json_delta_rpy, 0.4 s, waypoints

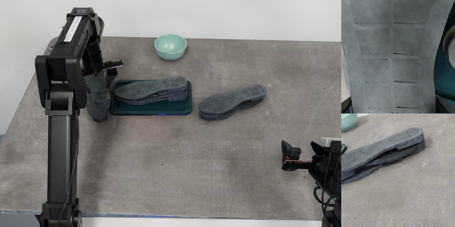R 235 -255 116, 93 26 -26, 19 -94 -29, 88. L 470 303 89, 3 0 -100, 33 -94 1, 52. Camera -318 63 822, 68 1 -73, 2 -100 0

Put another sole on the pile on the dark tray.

{"right": {"position": {"x": 0.0, "y": -0.1, "z": 0.0}}, "left": {"position": {"x": 13.0, "y": -63.4, "z": 10.0}, "rotation": {"roll": -4.0, "pitch": -4.6, "yaw": 23.8}, "grip": 0.14}}
